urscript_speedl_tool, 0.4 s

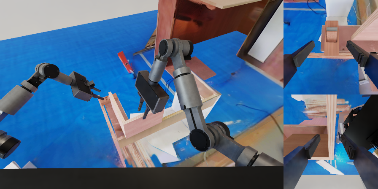R 0 511 336, -23 97 -12, 45 0 -89, 41. L -245 598 520, 51 81 27, 46 0 -89, 62. Base. Camera 1281, 0 75 66, 100 0 0

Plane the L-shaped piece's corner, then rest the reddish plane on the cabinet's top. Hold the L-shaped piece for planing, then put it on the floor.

speedl(in_tool([-0.001, 0.001, 0.048, 0.00, 0.00, -0.01]), a=5) # right
rq_move(142) # right
speedl(in_tool([-0.009, 0.002, 0.049, -0.01, 0.00, 0.02]), a=5) # left
rq_move(82) # left
set_base([0.000, 0.000, 0.000])
